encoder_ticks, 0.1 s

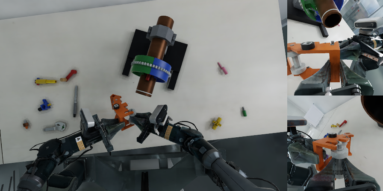R joints 43 101 -28 -35 -49 63, 228 29 136, 35 87 -36, 53 -50 -68, 14. L joints -13 82 -19 79 -54 -82, 212 79 157, 29 -86 -42, -56 -51 65, 18. Camera 296 -17 696, 2 1 -100, -5 -100 -1
2540,3199,1731,1653,1493,2763,14,1898,2983,1830,2945,1435,1118,18

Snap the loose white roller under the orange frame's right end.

2549,3197,1724,1660,1501,2764,0,1898,2983,1830,2945,1435,1118,0
